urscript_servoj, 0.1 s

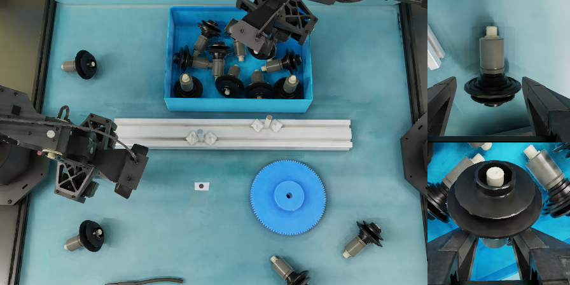R joints -33 22 0 0 67 -90, 249 -94 92, 0 2 -100, 55 83 2, 25. L joints -8 -14 51 0 53 11, -29 244 73, 1 1 -100, -95 32 0, 55. Camera -184 3 801, 27 3 -96, 1 -100 -2
servoj([-0.5766, 0.3905, 0.0032, 0.0051, 1.1738, -1.5762]) # right
rq_move(153) # right
servoj([-0.1342, -0.2425, 0.8902, -0.0025, 0.9230, 0.1955]) # left
rq_move(30) # left

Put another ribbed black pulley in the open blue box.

servoj([-0.5556, 0.5075, -0.0591, 0.0002, 1.1399, -1.5689]) # right
rq_move(255) # right
servoj([-0.1404, -0.1183, 0.9496, -0.0032, 0.7379, 0.1796]) # left
rq_move(22) # left
